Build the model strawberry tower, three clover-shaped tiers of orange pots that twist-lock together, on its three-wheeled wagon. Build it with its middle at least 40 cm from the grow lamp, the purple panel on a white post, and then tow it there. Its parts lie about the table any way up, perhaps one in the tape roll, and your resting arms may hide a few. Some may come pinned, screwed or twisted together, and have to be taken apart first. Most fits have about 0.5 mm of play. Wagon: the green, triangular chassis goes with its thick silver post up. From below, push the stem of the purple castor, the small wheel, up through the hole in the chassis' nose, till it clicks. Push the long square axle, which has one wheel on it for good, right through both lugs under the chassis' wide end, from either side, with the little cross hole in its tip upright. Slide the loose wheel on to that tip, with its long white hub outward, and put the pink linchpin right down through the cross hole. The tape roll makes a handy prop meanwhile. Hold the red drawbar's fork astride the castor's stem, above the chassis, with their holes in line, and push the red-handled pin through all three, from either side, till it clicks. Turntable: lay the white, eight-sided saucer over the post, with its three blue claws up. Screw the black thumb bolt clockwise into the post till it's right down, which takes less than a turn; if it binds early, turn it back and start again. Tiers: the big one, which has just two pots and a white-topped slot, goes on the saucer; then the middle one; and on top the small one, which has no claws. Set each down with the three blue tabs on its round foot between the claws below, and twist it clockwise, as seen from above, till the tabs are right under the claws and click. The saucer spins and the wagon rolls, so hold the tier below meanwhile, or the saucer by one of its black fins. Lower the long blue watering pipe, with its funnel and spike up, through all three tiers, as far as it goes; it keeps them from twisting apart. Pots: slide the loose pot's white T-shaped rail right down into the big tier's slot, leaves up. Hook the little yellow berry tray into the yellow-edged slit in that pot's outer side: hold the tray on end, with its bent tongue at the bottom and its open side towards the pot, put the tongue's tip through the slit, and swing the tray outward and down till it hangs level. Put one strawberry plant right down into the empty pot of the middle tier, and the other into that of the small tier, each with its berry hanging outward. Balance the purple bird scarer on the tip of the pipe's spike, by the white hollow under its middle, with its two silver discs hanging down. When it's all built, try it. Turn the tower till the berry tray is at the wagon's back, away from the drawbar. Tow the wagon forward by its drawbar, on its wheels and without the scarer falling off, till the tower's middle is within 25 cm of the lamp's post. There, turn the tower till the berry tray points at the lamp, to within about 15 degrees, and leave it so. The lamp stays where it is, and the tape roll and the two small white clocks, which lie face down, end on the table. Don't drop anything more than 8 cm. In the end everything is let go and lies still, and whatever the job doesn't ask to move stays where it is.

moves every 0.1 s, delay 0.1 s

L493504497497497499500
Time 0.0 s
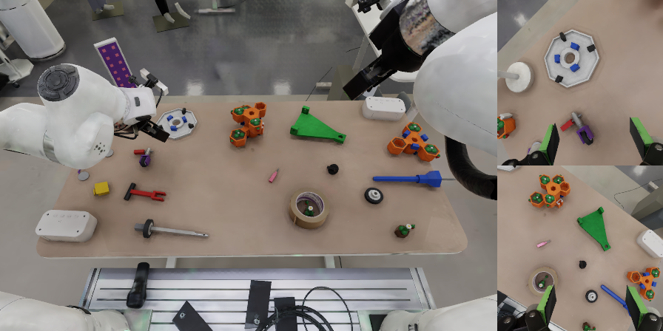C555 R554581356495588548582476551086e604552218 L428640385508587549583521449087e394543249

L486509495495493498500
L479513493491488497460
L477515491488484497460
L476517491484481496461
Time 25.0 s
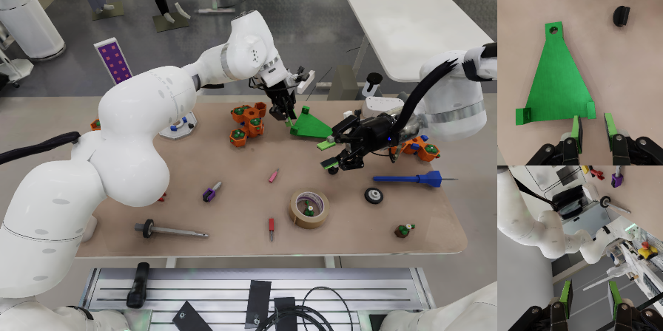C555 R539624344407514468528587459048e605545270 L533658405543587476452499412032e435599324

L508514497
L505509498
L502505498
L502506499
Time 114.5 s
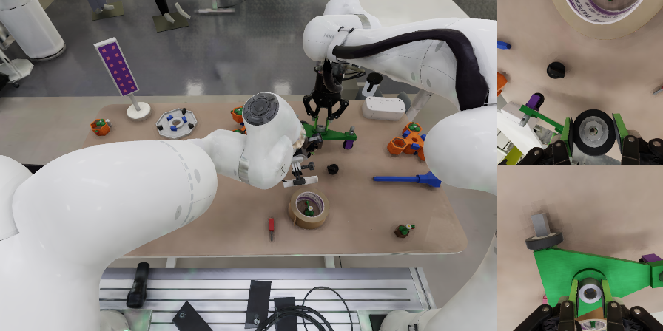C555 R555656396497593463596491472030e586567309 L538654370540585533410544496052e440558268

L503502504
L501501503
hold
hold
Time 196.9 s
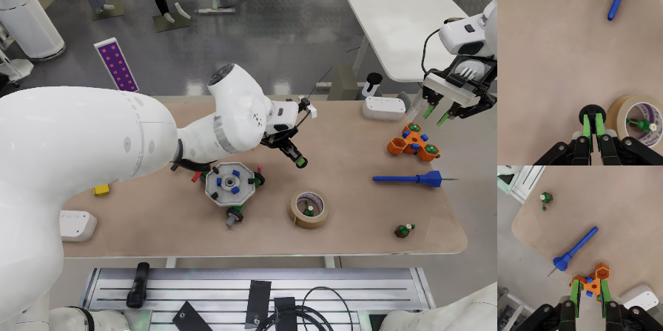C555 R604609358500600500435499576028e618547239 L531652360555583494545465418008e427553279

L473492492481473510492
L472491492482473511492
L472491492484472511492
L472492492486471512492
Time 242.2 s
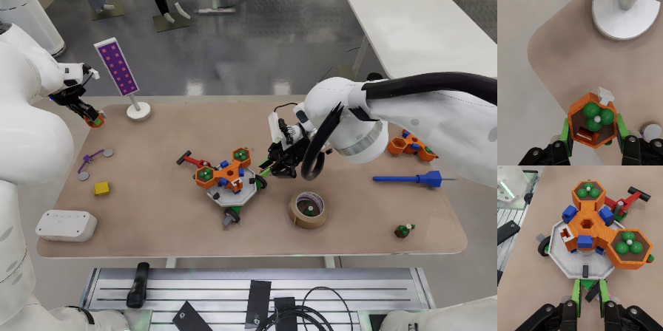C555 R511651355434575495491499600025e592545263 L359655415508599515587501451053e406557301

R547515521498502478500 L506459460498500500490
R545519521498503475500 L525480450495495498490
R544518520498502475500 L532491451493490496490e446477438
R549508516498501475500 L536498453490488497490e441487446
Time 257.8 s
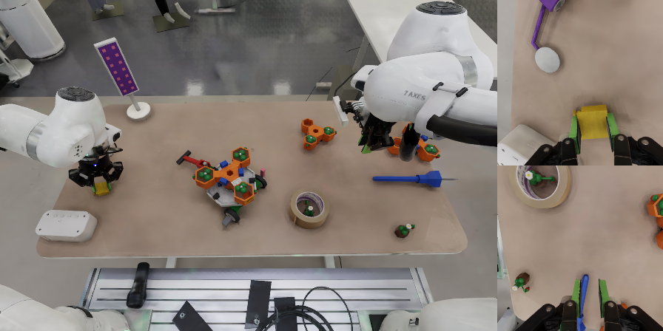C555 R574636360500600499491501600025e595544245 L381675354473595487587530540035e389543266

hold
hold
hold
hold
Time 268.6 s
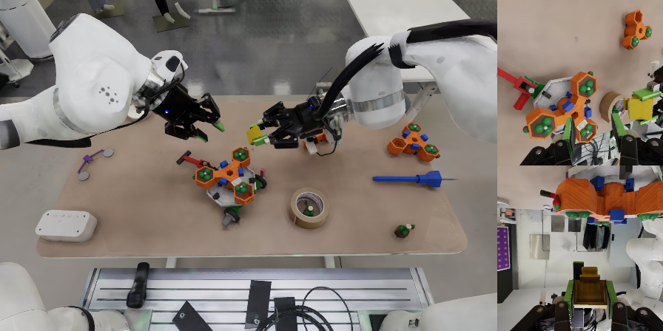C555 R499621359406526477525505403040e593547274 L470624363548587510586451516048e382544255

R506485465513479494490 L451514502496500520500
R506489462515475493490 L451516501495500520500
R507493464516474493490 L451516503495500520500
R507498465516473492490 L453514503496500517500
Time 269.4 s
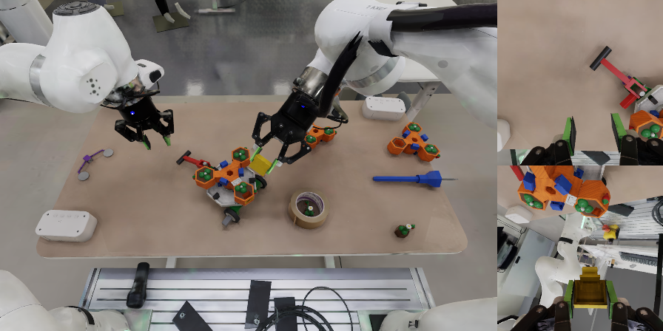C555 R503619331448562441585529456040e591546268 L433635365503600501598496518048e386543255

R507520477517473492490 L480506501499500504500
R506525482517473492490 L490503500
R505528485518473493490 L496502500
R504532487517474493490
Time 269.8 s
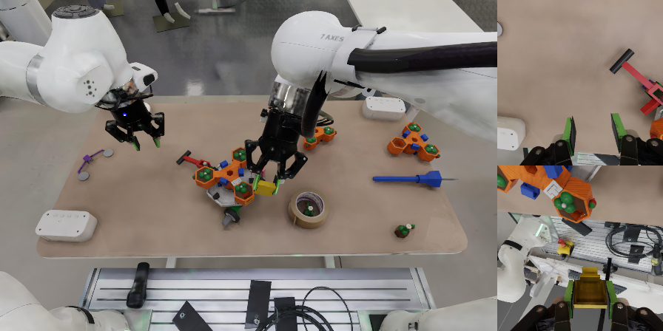C555 R505628322479581445597525501040e589546267 L428636365500600500598500519048e386543256

R505534490517474493490
R503535492516475493490
R501535494516477493490
R497530501513482495490
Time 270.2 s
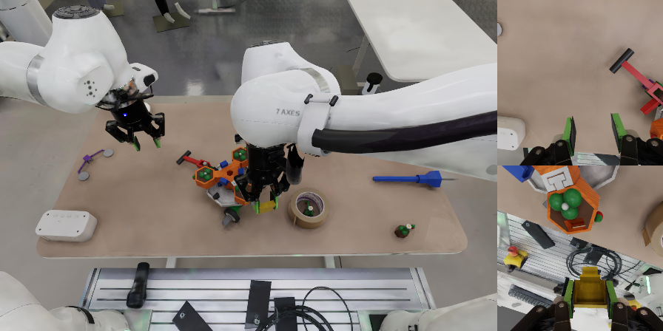C555 R505642318506592462591511540040e586546266 L428637365500600500598500519048e386543256

R494525506510486496490
R492512514506491497490
R490503516504495498490
R494497511
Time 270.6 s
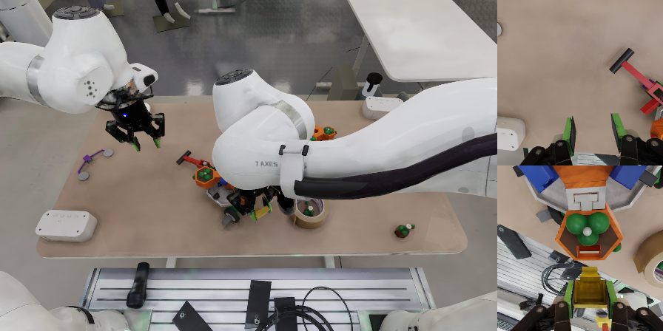C555 R502649322514595474584503554040e583547269 L428637365500600500598500518048e386543256

R500498503
R502500499
hold
hold
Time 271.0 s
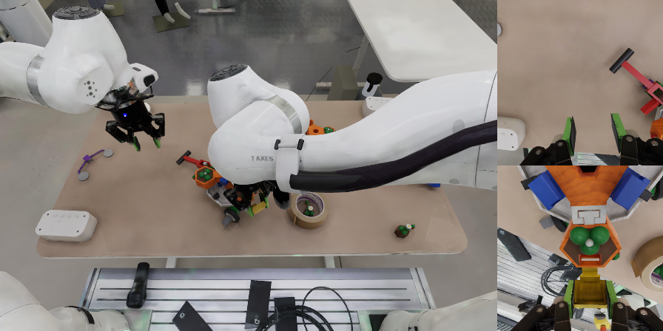C555 R501648322514595474584502554040e583547271 L428637365500600500598500518048e386543256

hold
hold
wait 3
R499500502502500500490
R497500505504500501490
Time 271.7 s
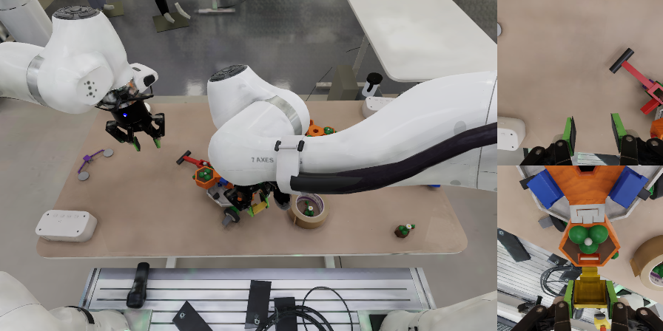C555 R502648323515596475584501554040e583547270 L428637365500600500598500518048e386543256

R495500506504499501490
R496500506
R497500504
R497500502
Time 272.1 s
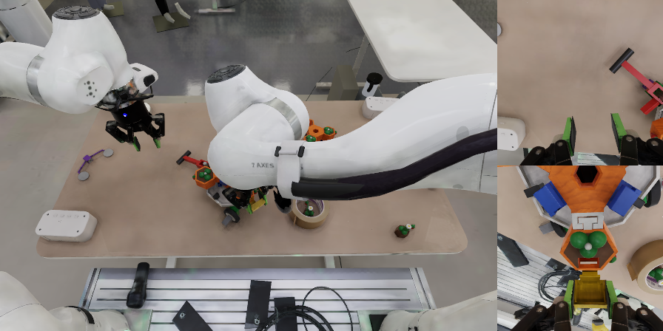C555 R500648325514597479584500555040e583547270 L428637365500600500598500518048e386543256

hold
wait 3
R498500503
R497499505501501501490
R496498506
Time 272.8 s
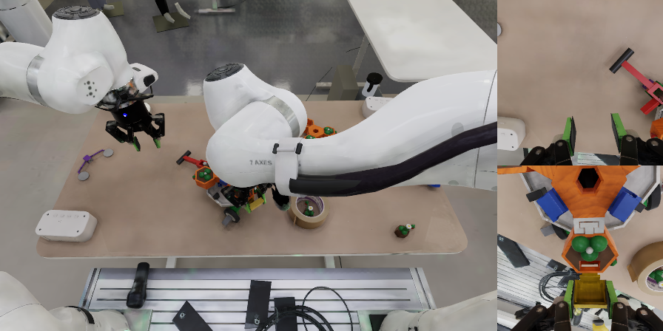C555 R499648326514597479584500555040e582548271 L428637365500600500598500518048e386543256

R497498505
R498499503
hold
hold
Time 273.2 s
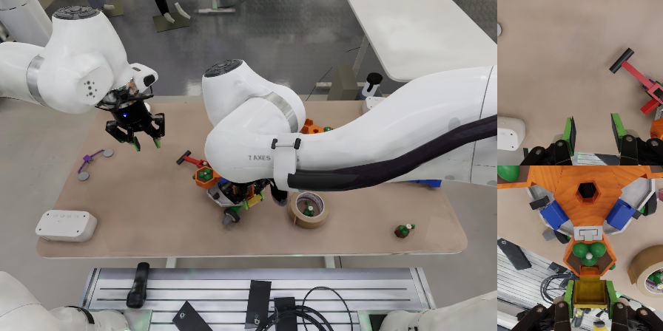C555 R499647327513597479584500554040e582548271 L428637365500600500598500518048e386543256

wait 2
R500501500505500503490
R500502500510499507490
R502503498514499510490
R502504496514500510490
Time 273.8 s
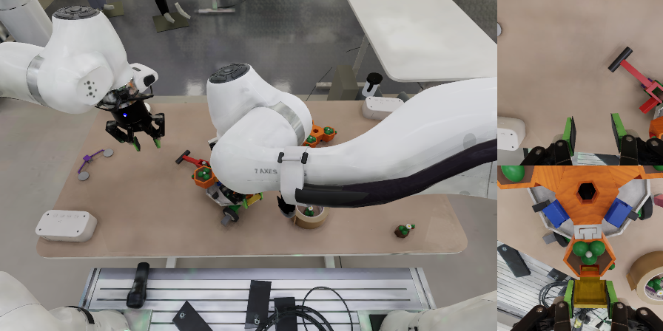C555 R498648327506599491584500555040e585546264 L428637365500600500598500518048e386543256

R501504498514500510490
R501504499514500510490
R502504499513500510490
R502504499513500510490
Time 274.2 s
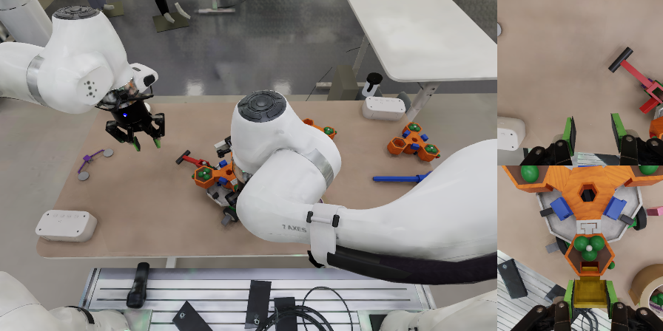C555 R498649327493599511584500555040e590545249 L428637365500600500598500518048e386543256

R500504499514500510490
R501504500514500510490
R501504499514500510490
R501504500513500510490
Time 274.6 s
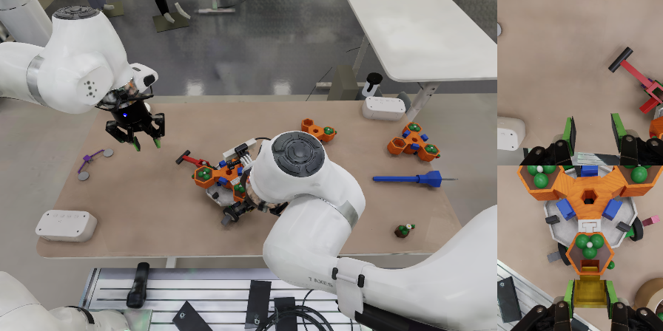C555 R498650328480593530583500555040e593546238 L428637365500600500598500518048e386543256

R500504500514500510490
R501504501514501510490
R502503502514501509490
R502503502514501509490
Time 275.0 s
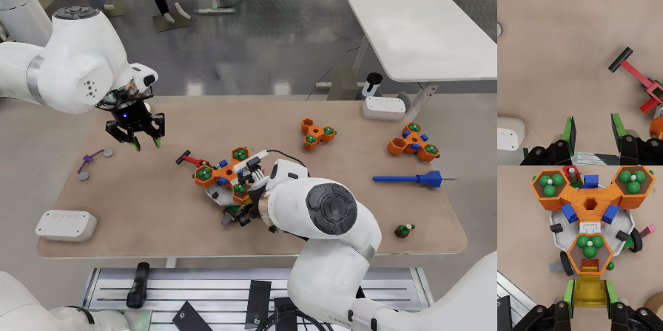C555 R498651328468582548583501555040e593548231 L428637365500600500598500518048e386543256

R501502502513501508490
R501503502512500507490
R501501502506500504490
R501500502
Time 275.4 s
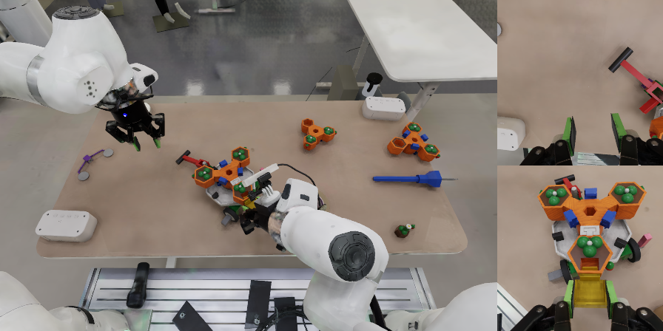C555 R498652328460570559583501555040e587550225 L428637365500600500598500518048e386543256

R500499502
hold
hold
hold
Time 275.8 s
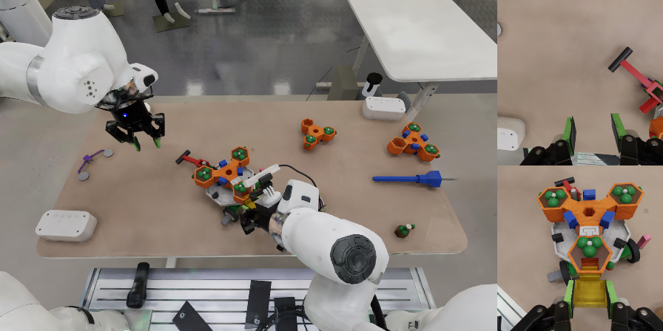C555 R498652328461571559583501555040e586550225 L428637365500600500598500518048e386543256

hold
R501500500501500500516
R501500500501500500516
R501500500500500500516
R500499500500501500509
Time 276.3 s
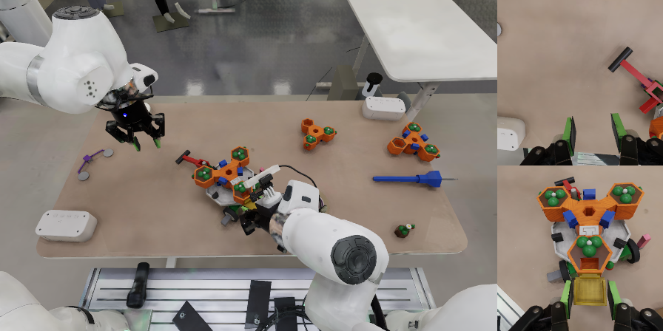C555 R498652328460570559583500555056e586550224 L428637365500600500598500518048e386543256

hold
hold
hold
hold
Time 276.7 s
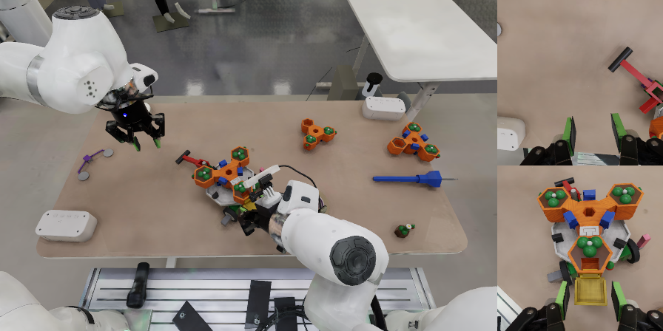C555 R498652328461570559584500555056e588551223 L428637365500600500598500518048e386543256

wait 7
R507488491
R514477481
R532470482497501499469
R546472492495502498469
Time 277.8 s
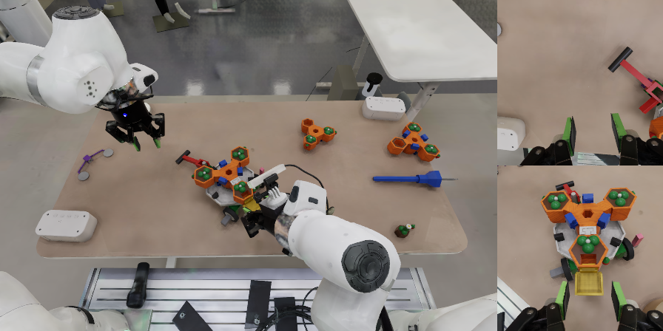C555 R503644323462571560584500554052e599553218 L428637365500600500598500518048e386543256

R555482515492503497473
R555491526491503497483
R555498534490503496493
R553498534490503496500
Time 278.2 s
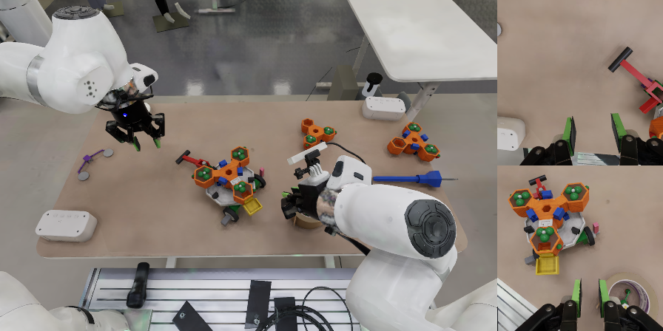C555 R527639332468579553587503549025e617556214 L428637365500600500598500518048e386543256

R552498532490504495500
R553498534489505494500
R552500534488505494500
R551501536488505495500
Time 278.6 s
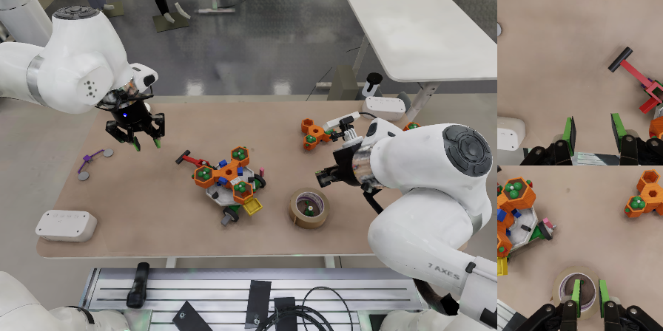C555 R549639345477588541591504542025e617554218 L428637365500600500598500518048e386543256

R551502536489505495500
R552502535488505494500
R552501534488505494500
R552501535488505494500
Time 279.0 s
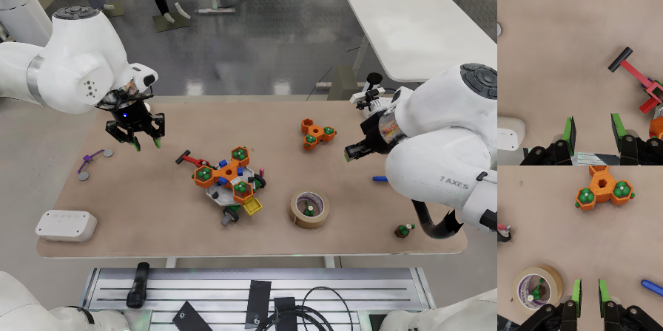C555 R570639358486595528594504534025e612549230 L428637365500600500598500518048e386543256

R552504535489505495500
R553505535489505495500
R554508534489504495500
R555511533489504495500
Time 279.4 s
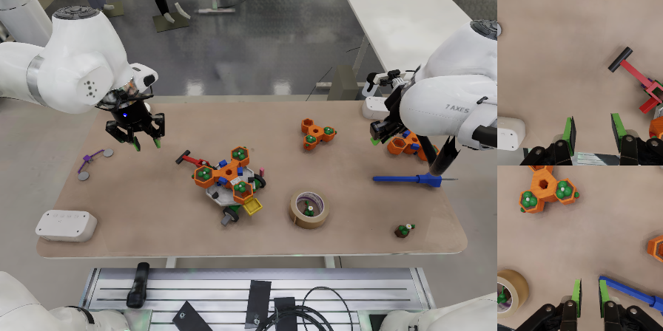C555 R593641372494599513597503526025e607545248 L428637365500600500598500518048e386543256

R552516531491504496500
R550519530492503496500
R536525521494502497500
R525528516495502498500
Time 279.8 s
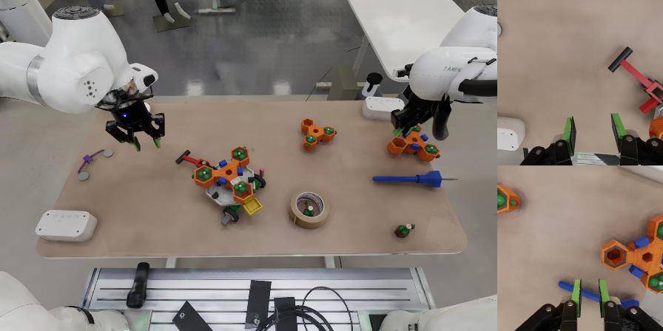C555 R612648382499600502598501521025e604545266 L428637365500600500598500518048e386543256

R512528508
R507524504
R502513500
R501506499
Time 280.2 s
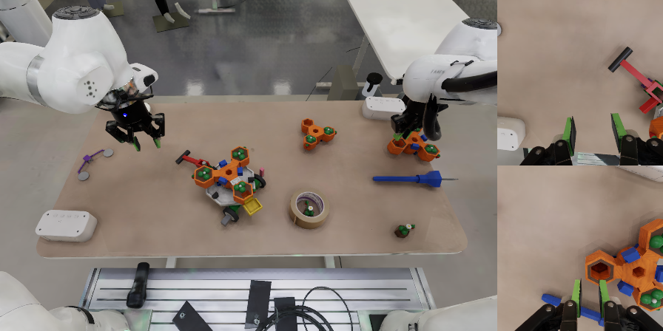C555 R615657384499600500598501520025e603546274 L428637365500600500598500518048e386543256

hold
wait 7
R500507502
R500513503501500499500
R499512503
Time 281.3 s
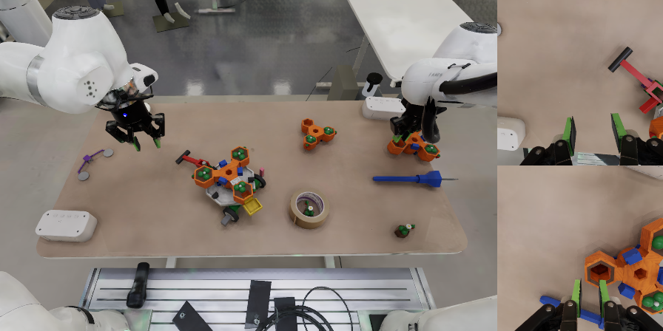C555 R616660385500600500598500520025e603547275 L428637365500600500598500518048e386543256

R499510501
R500507500
R500510501
R500509501
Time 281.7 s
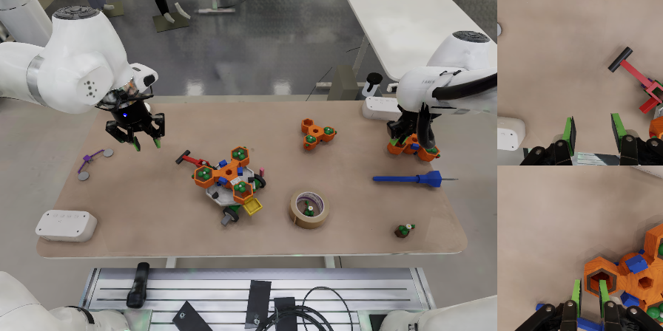C555 R615664385501600501598499520025e602547277 L428637365500600500598500518048e386543256

R499505501
R499504500
R499506501
R500508501
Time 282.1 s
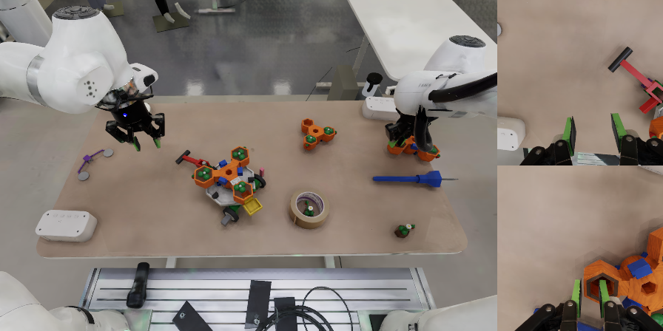C555 R615666385501600501598499520025e602548278 L428637365500600500598500518048e386543256

R500506501
R499502500
hold
hold
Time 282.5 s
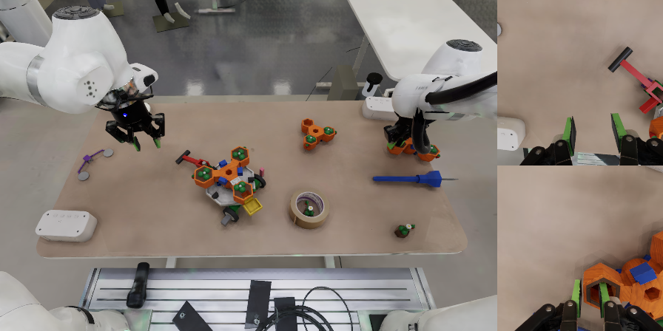C555 R615668385501600501598499520025e602548279 L428637365500600500598500518048e386543256

hold
R500500500501501501475
R500500500501500501475
R500500499500500500479
R499500500500500500486
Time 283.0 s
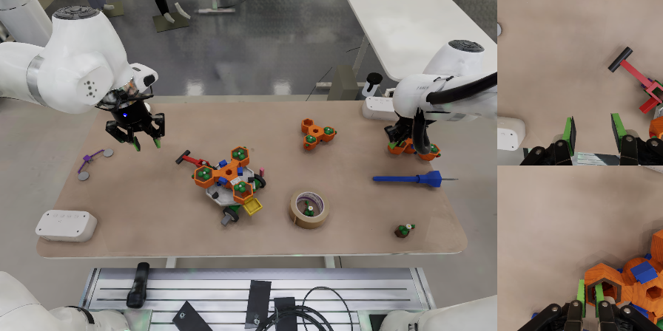C555 R615668385500600501598500520014e602548279 L428637365500600500598500518048e386543256

R500500500500500500486
R501500500500500500486
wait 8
R500485500 L506503498495496496500
R500470500 L513506495491493493500
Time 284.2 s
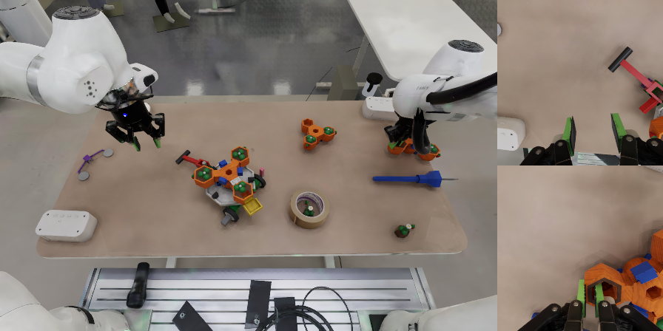C555 R615667385500600501598500520014e602547277 L429637364502600498598499521048e387543258

R485456494500495500490 L519508495484489487523
R471456486500490500490 L522509495480486484523
R455470480500487499490 L520508495476483481521
R452481478500485499490 L520507495476483481512
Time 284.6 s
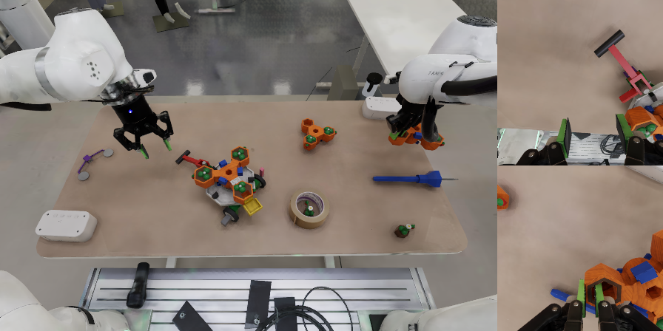C555 R605650381499600501595500532014e603545268 L437641361525593474590488543068e391543267

R449488477500483499490 L521506495476483480500
R450488478500483500490 L519506495476483480500
R452486477500482500490 L519506495476482480500
R452487478500481500490 L519506496476482481500
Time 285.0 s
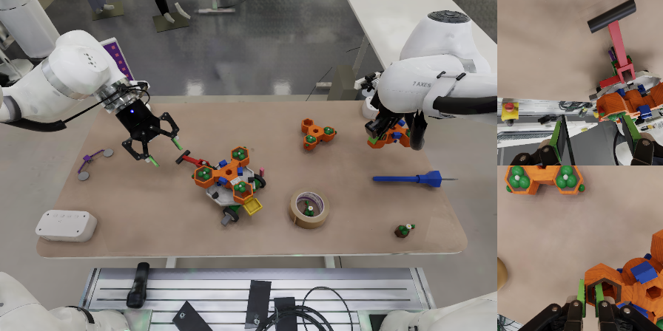C555 R584645372500600501583500556014e603544259 L445644358558568455571485569072e397546280

R452488478500480500490 L520505495477483482500
R452488479500480500490 L520506495479485482500
R453488479500480500490 L520506494483487485500
R453488479500479500490 L518505494485489488500
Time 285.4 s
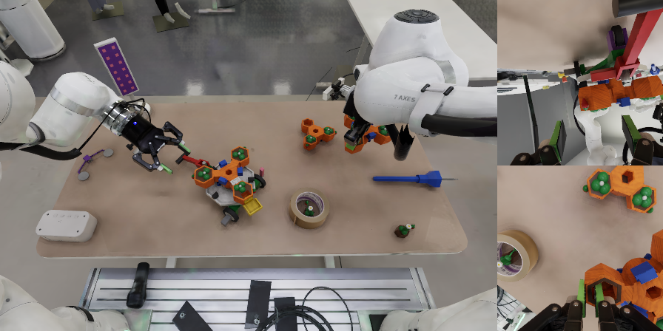C555 R563641364500600501562499578014e602544255 L453646355581536454550495586072e401550290

R453488479500479500490 L517504494491493493500
R454487480500479501490 L517504494496496496500
R453487479500479501490 L510503497
R453487479500480500490 L504501498
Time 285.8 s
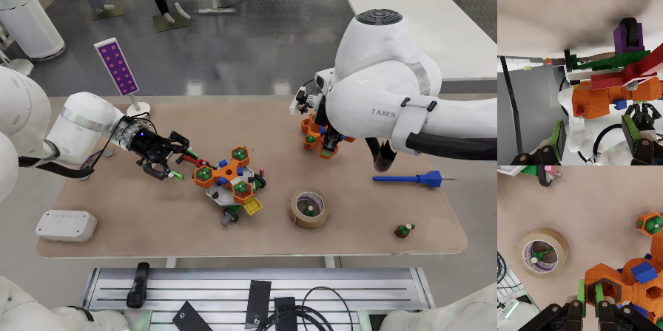C555 R544636356499600501534499594014e601544253 L459648353587526457544500590072e402551293

R453488479500480500490
R452488480500480500490
R451488480500481500490
R450487479500481500490
